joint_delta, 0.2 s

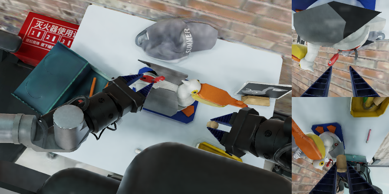R joints -17 -59 10 -139 -78 78 62, 275 -110 210, 16 50 -85, -98 16 -9, 22. L joints -18 68 -60 -135 149 -41 -1, 359 105 162, 75 -45 -49, 43 89 -15, 42. Camera 128 35 872, 25 8 -97, 29 -96 0

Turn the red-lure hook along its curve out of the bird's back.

R500500500500500500500478 L485487489502512489516499
